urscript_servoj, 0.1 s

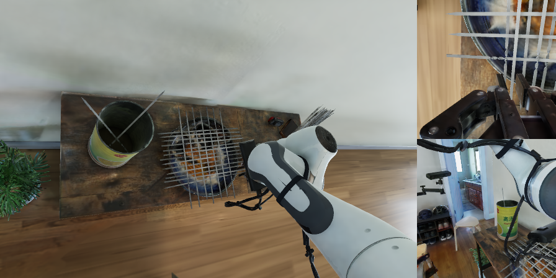R joints -24 26 -8 -114 -1 137 55, 495 -325 94, -10 -3 -99, 99 6 -10, 18. Camera 447 197 769, 20 -51 -84, -12 -86 49
servoj([-0.4258, 0.4547, -0.1380, -1.9948, -0.0165, 2.3912, 0.9669])
rq_move(201)

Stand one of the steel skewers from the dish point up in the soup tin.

servoj([-0.4204, 0.5090, -0.1348, -1.9596, -0.0151, 2.4069, 0.9783])
rq_move(202)
